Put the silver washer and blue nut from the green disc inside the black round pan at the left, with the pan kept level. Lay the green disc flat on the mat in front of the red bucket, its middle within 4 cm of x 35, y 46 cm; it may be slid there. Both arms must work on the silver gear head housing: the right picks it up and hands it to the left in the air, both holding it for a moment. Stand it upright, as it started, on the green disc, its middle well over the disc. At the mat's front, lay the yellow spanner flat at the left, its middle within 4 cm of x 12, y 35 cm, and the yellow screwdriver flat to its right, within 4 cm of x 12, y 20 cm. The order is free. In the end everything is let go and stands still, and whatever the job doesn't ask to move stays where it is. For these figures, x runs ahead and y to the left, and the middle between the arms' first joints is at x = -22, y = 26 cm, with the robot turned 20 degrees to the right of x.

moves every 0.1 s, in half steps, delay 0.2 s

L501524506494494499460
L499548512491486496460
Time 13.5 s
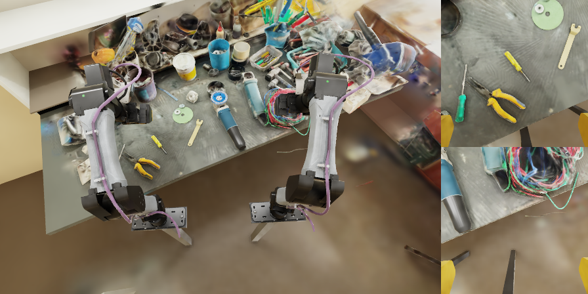C561 R562658373496590544600502505093 L427658365499589545600499504093

L499574520485478494470
L497584530485474494491
L496580536487472495495
L495580538489470495500
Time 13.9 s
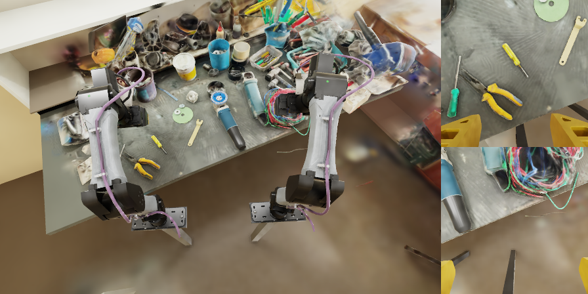C561 R562658373496590544600502505093 L427666366500592538600496509047

L495578538488468497500
L496582536486468497500
L496556528492476498500
L496560526492476498500
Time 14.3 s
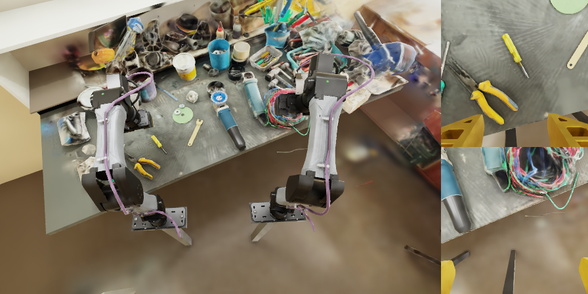C561 R562658373496590544600502505093 L427680370498596528597495523045

L497564528490474498500
L499582531486472497500
L499566522488478497500
L499566520488478497500
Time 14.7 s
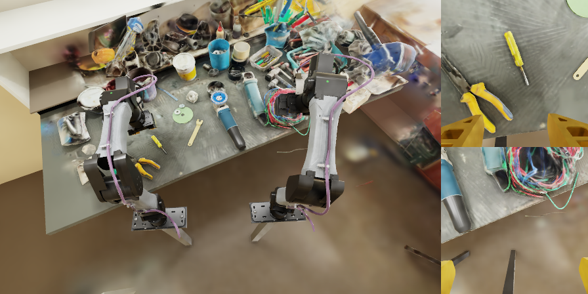C561 R562658373496590544600502505093 L427690373498598522594495534045

L499566522488476497500
L500584527484472496500
L500568516486478497500
L501562515488478499500
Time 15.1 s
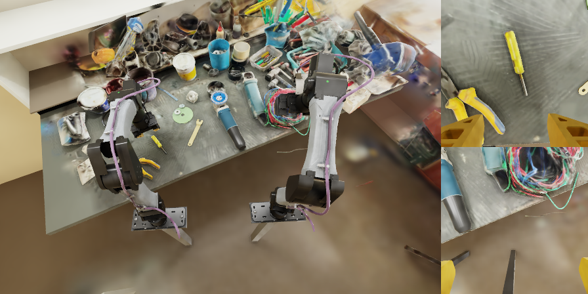C561 R562658373496590544600502505093 L427700377499599514589495545045

L501552513490480500500
L503558513488480499500
L502556511486482499500
L502546509488486499500
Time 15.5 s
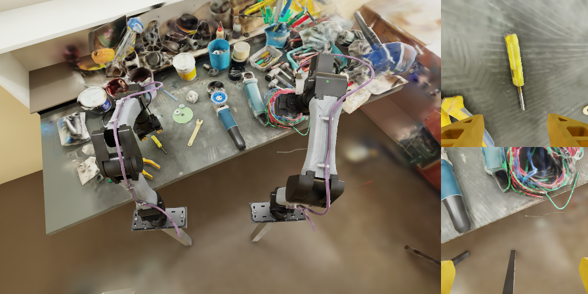C561 R562658373496590544600502505093 L427710380500600508584496554045

L503534507492488500500
L502526509494490501500
L502520509494492499500
L503520507494492499500
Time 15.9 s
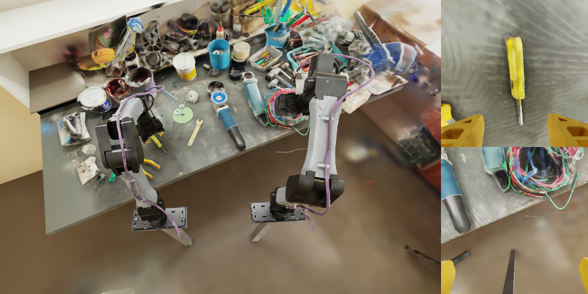C561 R562658373496590544600502505093 L427717381500600502580498560045

L502518509494494499500
L504516511496492499500
L504512511496494499500
L504506511
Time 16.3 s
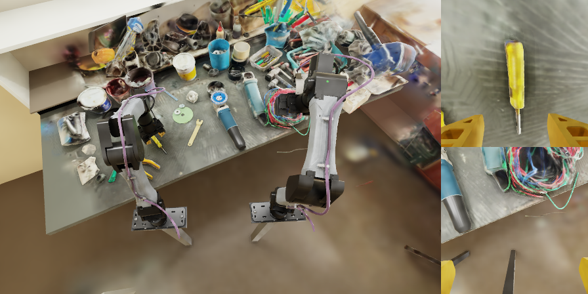C561 R562658373496590544600502505093 L427721381501600500578499562045

L502500509
L504496509
L502496509
L503498505
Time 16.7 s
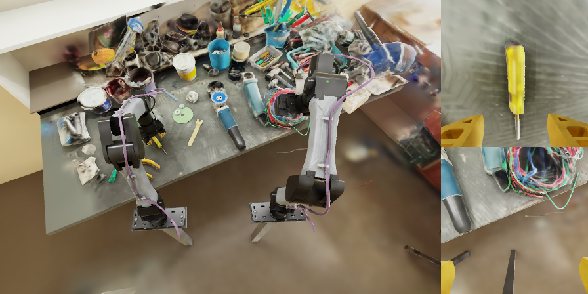C561 R562658373496590544600502505093 L427722382501600499577500563045

L504502499
L504502493
L503502495
L501500494
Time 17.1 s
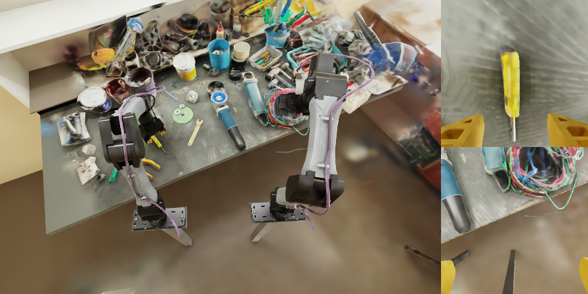C561 R562658373496590544600502505093 L427722383501600500577499564045

L501500494
L501498494
L501500494
L501500494
L501500496
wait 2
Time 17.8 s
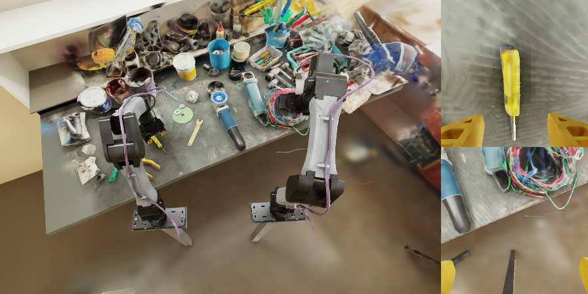C561 R562658373496590544600502505093 L427722383501600499577500564045

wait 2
L501514496
L502528490500498500500
L502528490
L502538490
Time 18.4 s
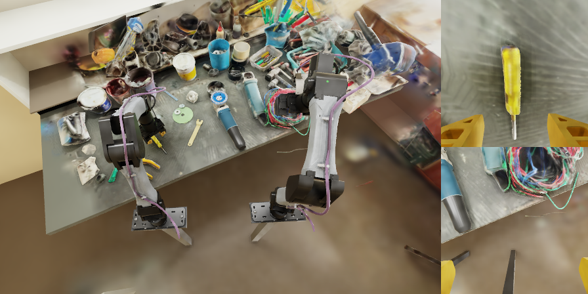C561 R562658373496590544600502505093 L427722383501600499577500564045

L500538498
L500536500
L500536502
L499532504
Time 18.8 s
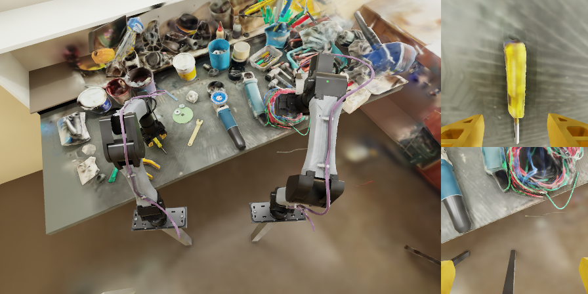C561 R562658373496590544600502505093 L427725381501600497577501564045

L499530504
L500530502
L500528502
L500528500
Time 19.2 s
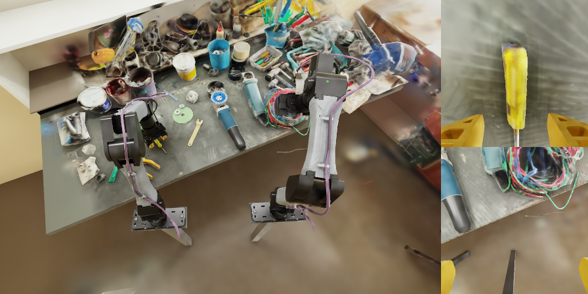C561 R562658373496590544600502505093 L427728381501600497577501564045

L500526500
L500526500
L500524500
L500522500
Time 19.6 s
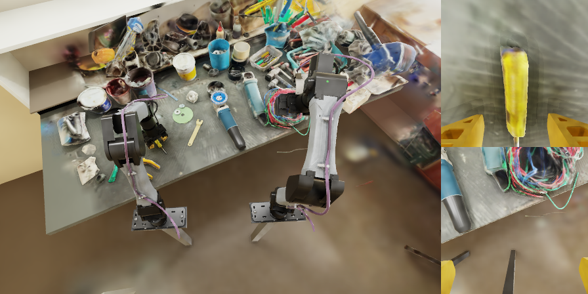C561 R562658373496590544600502505093 L427730381501600498577501564045

L500520498
L500520498
L500518498
L500518498
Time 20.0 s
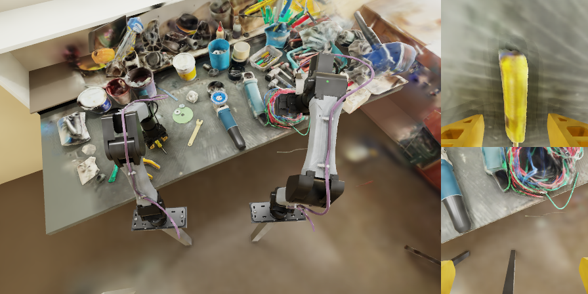C561 R562658373496590544600502505093 L427731381501600498577500564045

L500514500
L500508502
L500506502
L500506500
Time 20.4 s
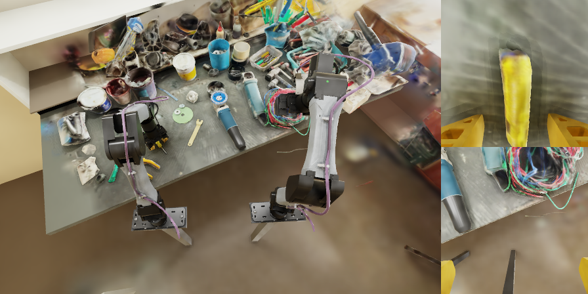C561 R562658373496590544600502505093 L428732381501600498576500564045

L500506500
L500506500
L500506500
L500506500
L500506500
L500506500
L500506500
L500506500
L500506500502500500460
L500506500502500500460
L499506496500498500478
L499506494498500500485
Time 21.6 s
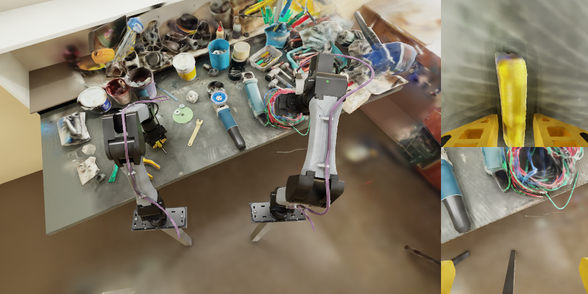C561 R562658373496590544600502505093 L428732381501600499576500564019

L499504494498500500485
L499504494498500500485
L500490492
L500474492
L505444495
L509412498
L535400500500512500490
L557394509504524501490
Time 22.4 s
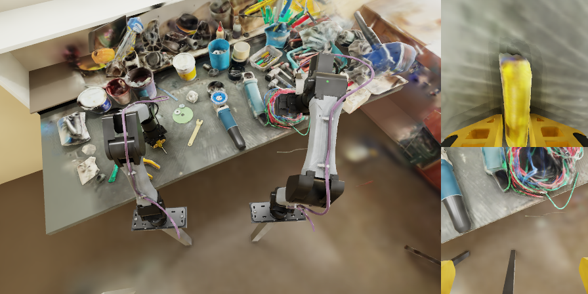C561 R562658373496590544600502505093 L428732381501600498576501565016

L563408504506526501490
L570430500502532500490
L570448498502536500490
L561454502504534501490
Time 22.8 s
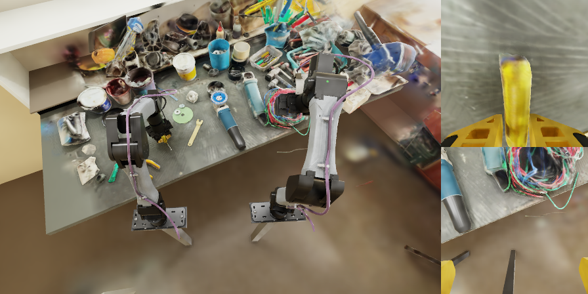C561 R562658373496590544600502505093 L437724383501600498583501556016

L567456505504536499490
L570458510504538499490
L561460512504534499490
L570466510504538499490
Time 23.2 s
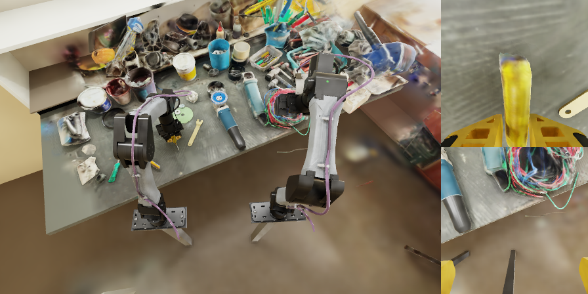C561 R562658373496590544600502505093 L448722382501600497591501541016

L572474507500540500490
L563480504498536500490
L568482506498538500490
L569480504498540501490
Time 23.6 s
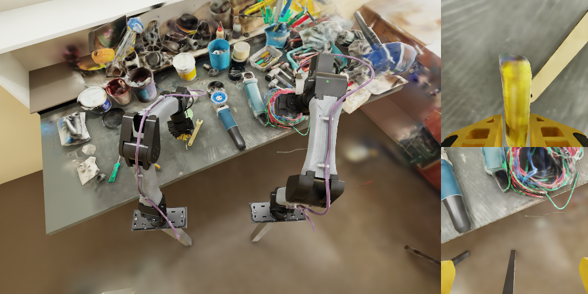C561 R562658373496590544600502505093 L461720384501600500597499524016

L562478506500536500490
L567488505500536500490
L559496504500534500490
L554500507500530502490
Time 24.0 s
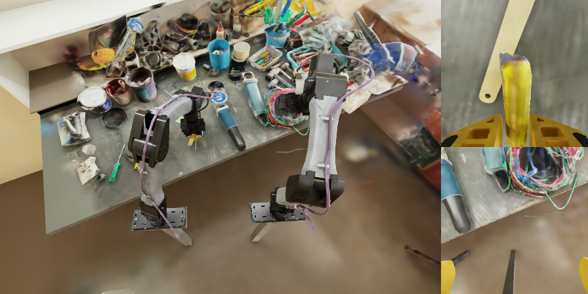C561 R562658373496590544600502505093 L472721385501600499600499505016

L539506509500522500490
L526508512502514499490
L515508516504508499490
L514502518505506497490
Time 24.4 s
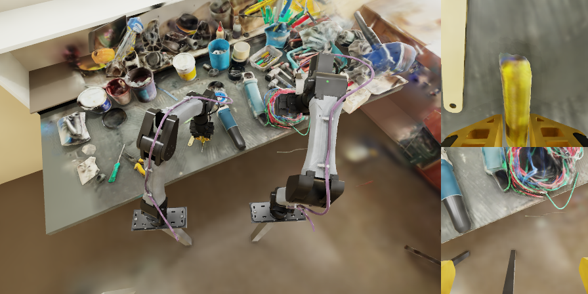C561 R562658373496590544600502505093 L480725383499600497600500493016

L513502515505506497490
L509504514505506497490
L507498514505506497490
L505502512504506499490
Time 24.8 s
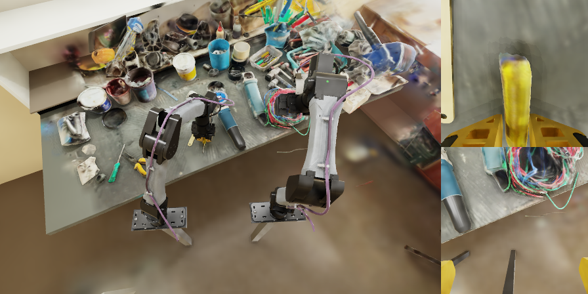C561 R562658373496590544600502505093 L481728384499600496600501492016

L503506507504504499490
L503510507
L501512504
L503506505
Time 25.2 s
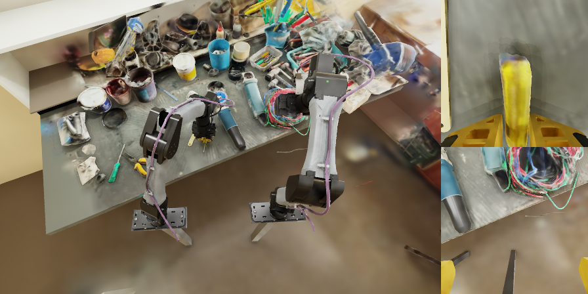C561 R562658373496590544600502505093 L482729385500600498600500491016

L503502505
L503496505
L503496505
L503496505
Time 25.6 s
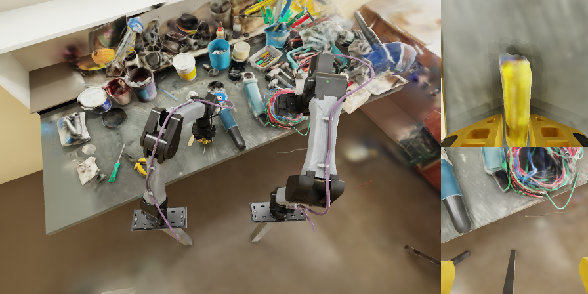C561 R562658373496590544600502505093 L482731385500600498600500491016

L501496502
L501496502
L501496504
L501496504
L501496504
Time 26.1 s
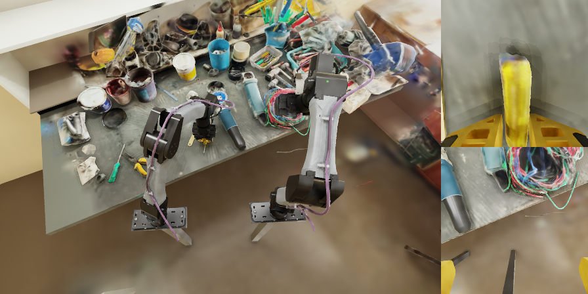C561 R562658373496590544600502505093 L482731385500600498600500490016

L501496502
L501496502
L501496502
L501496502
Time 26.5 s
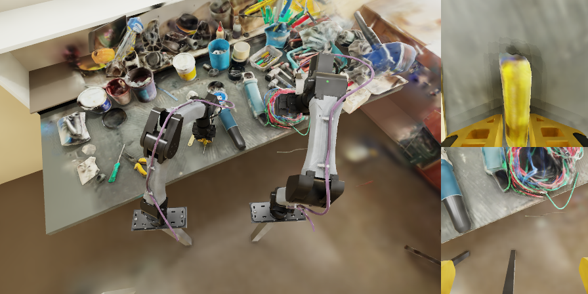C561 R562658373496590544600502505093 L482731385500600498599500490016

L501496502
L501498502
L501502502
L501502502500500500525
L501504504500500500525
L501504504500500500521
L501504504
L501488504
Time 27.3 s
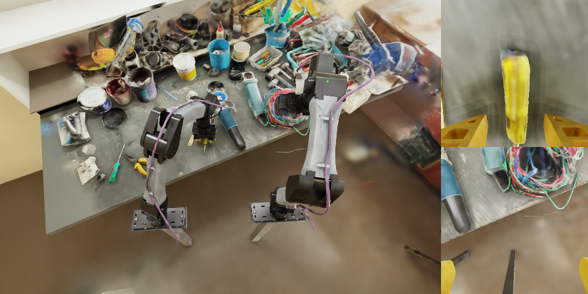C561 R562658373496590544600502505093 L482731385500600498599500489040

L501472504
L491444510500504500500
L479422511498506501500
L458436523495514503500
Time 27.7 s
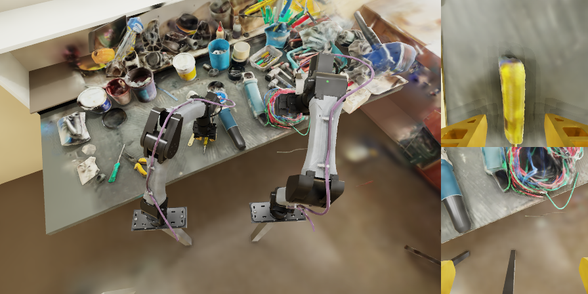C561 R562658373496590544600502505093 L483729387501600501599499489040

L445460526493518503500
L432484525491518504500
L437504516488518505500
L451512509486518505500
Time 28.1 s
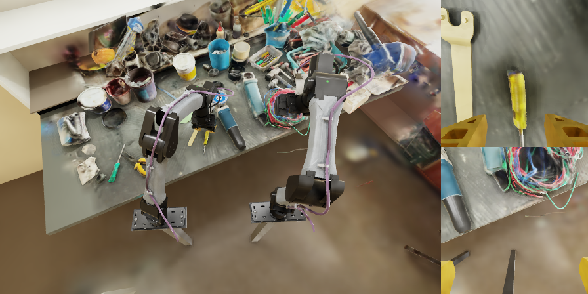C561 R562658373496590544600502505093 L481720394503600504598498482040

L462510505488516505500
L466506504491512504500
L469504503491508502500
L467504502491506502500
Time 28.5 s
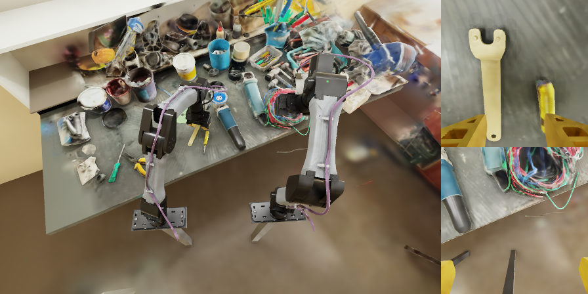C561 R562658373496590544600502505093 L476721398501600502596499474040

L469504503491506502500
L469506501491506504500
L471506499491504504500
L475506494491502502500
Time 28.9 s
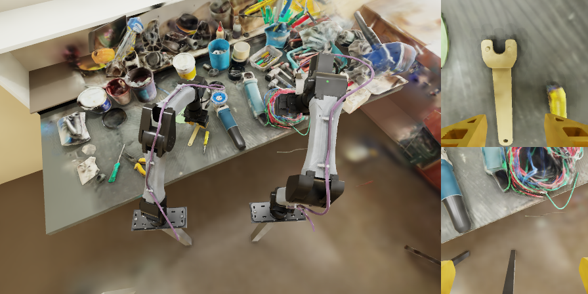C561 R562658373496590544600502505093 L473721400501600502595499469040

L478504491491500502500
L478502489491498502500
L480502489493498503500
L480502489493496503500
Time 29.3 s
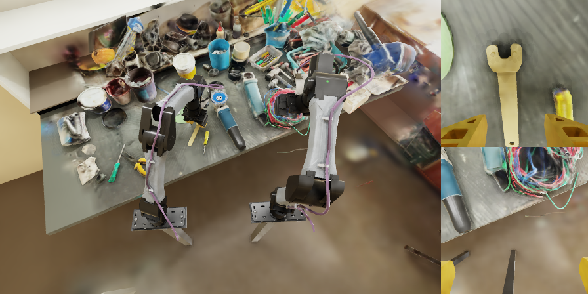C561 R562658373496590544600502505093 L472722401501600502594499467040

L480502489493496503500
L482502490493496503500
L488502491493498503500
L496502493
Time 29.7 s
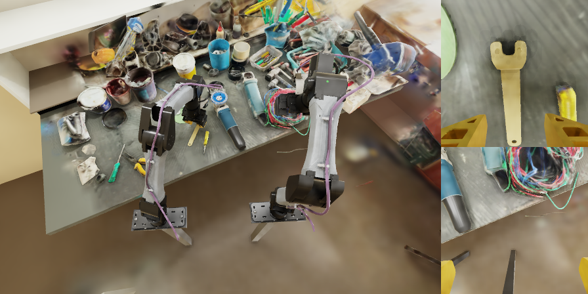C561 R562658373496590544600502505093 L471722401501600501594499467040

hold
hold
hold
hold
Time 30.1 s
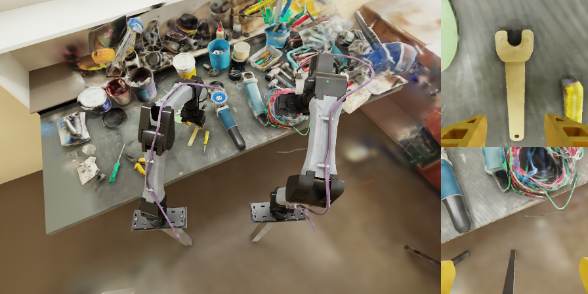C561 R562658373496590544600502505093 L470722400500600498595499468040

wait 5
L500516498
L499530496
L499530496
L499538496502498500500
